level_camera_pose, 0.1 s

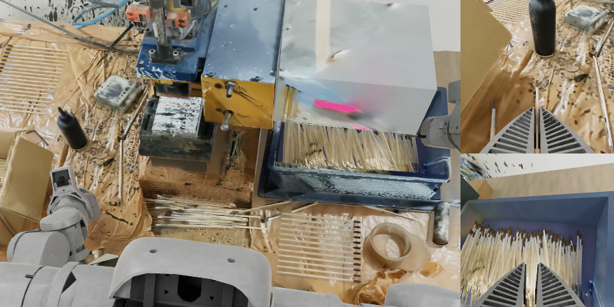R 383 988 758, -31 77 56, 95 31 10, 15. L -352 1130 687, -19 70 68, 96 0 27, 4. Camera 1147, 0 82 58, 100 0 0
R596747439469577556595531510015 L412782422481570568596500527004

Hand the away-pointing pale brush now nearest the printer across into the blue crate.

R594747437467575557594534508016 L413780420481571568596500526001
